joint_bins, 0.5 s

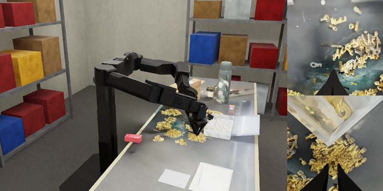R joints -87 21 111 -60 -97 8 69, 677 -145 30, -1 1 -100, 72 -70 -1, 16. L joints 82 -8 -98 77 107 65 -66, 605 9 41, -1 0 -100, -5 -100 0, 0. Torso joints 100. Base. Camera 917 -1605 792, -34 87 -34, 93 37 0

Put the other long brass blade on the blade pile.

123 128 128 131 128 138 133 40 128 128 128 128 128 128 126 1 128 128 128 128
